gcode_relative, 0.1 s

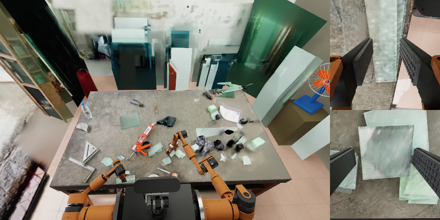R 567 -113 32, 8 7 -99, 59 -81 -1, 70. L 343 298 46, 0 0 -100, -100 -10 0, 35. Camera -116 -14 1408, 67 -3 -74, -5 -100 0

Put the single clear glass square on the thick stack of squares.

T1 G91 G1 X0.0 Y0.7 Z-0.5
T2 G91 G1 X0.0 Y0.0 Z0.0 A0.0 B0.0 C0.0 S36.5
